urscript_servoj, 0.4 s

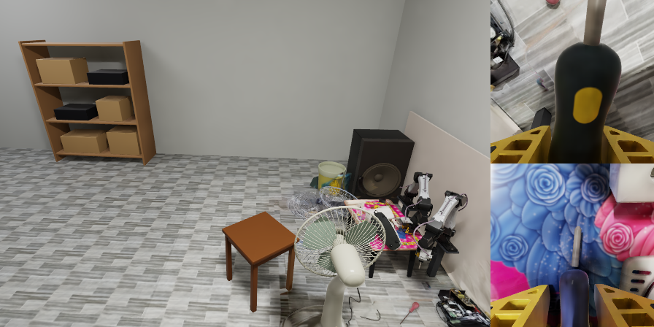R joints 69 126 91 -54 23 61, 204 127 320, 36 -11 -93, 11 -98 16, 30. L joints 36 101 59 -50 3 -20, 233 403 328, -1 -5 -100, 84 -55 2, 33. Camera 1353 1783 1640, 0 -90 -43, -100 0 0
servoj([1.2115, 2.2020, 1.5874, -0.9395, 0.3965, 1.0673]) # right
rq_move(174) # right
servoj([0.6296, 1.7662, 1.0345, -0.8811, 0.0456, -0.3568]) # left
rq_move(166) # left

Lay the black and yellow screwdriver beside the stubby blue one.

servoj([1.1930, 2.0361, 1.5825, -1.0412, 0.3576, 1.1606]) # right
rq_move(169) # right
servoj([0.5108, 1.5111, 0.9535, -1.0789, 0.0363, -0.1756]) # left
rq_move(255) # left
